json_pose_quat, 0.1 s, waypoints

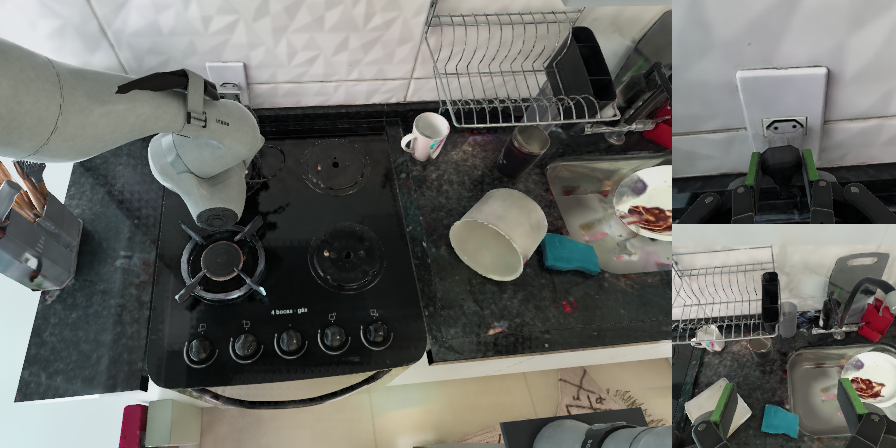R 347 -620 444, 83 1 -56, -1 -100 -2, 85. L 753 133 100, 98 2 -22, 1 -100 -3, 35. Camera 81 -6 776, 46 -9 -88, -10 -99 5
{"right": {"position": [0.347, -0.620, 0.444], "rotation": [0.008, -0.882, 0.007, -0.472], "gripper": 0.085}, "left": {"position": [0.753, 0.133, 0.100], "rotation": [0.015, -0.781, 0.003, -0.625], "gripper": 0.035}}

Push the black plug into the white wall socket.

{"left": {"position": [0.749, 0.128, 0.110], "rotation": [0.002, -0.778, 0.002, -0.628], "gripper": 0.000}}
